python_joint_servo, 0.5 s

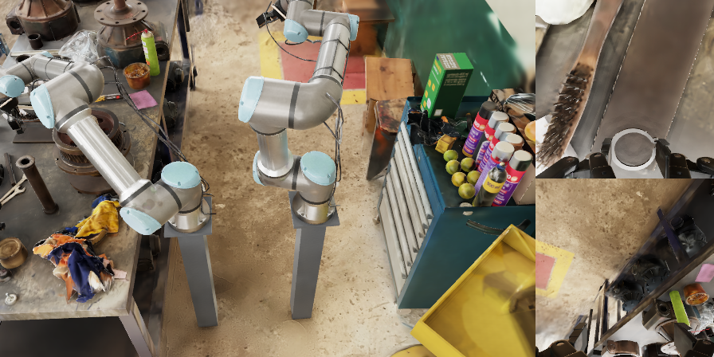R joints 72 -110 109 -123 -60 -35, 518 -108 435, 61 33 -72, -45 89 2, 88. L joints 136 -38 55 -108 -90 -59, 466 895 52, 0 0 -100, -97 -26 0, 48. Camera -1021 39 1317, 67 -6 -74, -9 -100 1
right.servo_j([1.262, -1.915, 1.907, -2.145, -1.055, -0.611])
right.gripper.move(0.088)
left.servo_j([2.378, -0.663, 0.966, -1.876, -1.574, -1.024])
left.gripper.move(0.048)

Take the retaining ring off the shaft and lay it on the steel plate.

left.servo_j([2.375, -0.652, 0.983, -1.903, -1.574, -1.026])
left.gripper.move(0.008)
